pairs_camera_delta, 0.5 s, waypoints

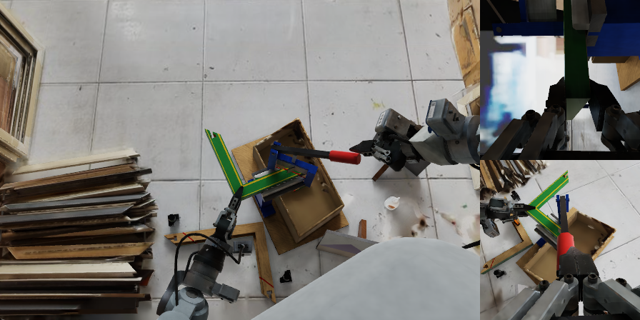R 221 -20 929, -60 5 80, 38 -86 33, 0. L 1 75 1121, 40 -85 34, 0 37 93, 20. Camera 1190, 0 -37 -93

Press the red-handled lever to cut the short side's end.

R: position x=+14 y=+32 z=+48 rotation rx=-0.4 ry=-0.1 rz=-0.1 | L: position x=+0 y=+0 z=+0 grip=-20
